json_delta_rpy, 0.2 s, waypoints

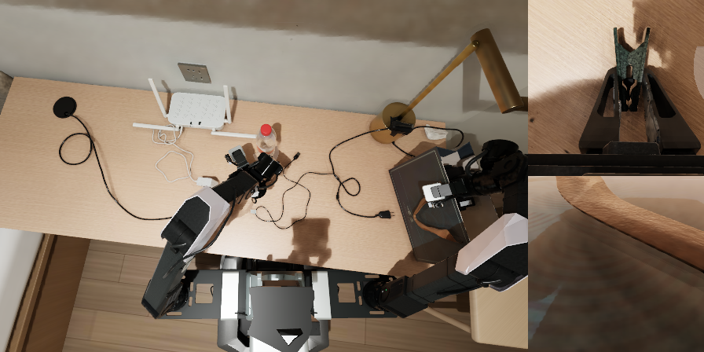R 302 -461 137, 4 8 -100, 98 19 5, 93. L 404 113 18, 54 28 -80, 47 -88 1, 18. Camera 185 39 865, 22 0 -98, 0 -100 0

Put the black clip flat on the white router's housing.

{"right": {"position": {"x": -7.4, "y": -0.7, "z": 40.7}, "rotation": {"roll": 1.0, "pitch": -4.9, "yaw": -0.5}, "grip": 1.00}, "left": {"position": {"x": 0.0, "y": -0.1, "z": 0.0}, "grip": 0.00}}
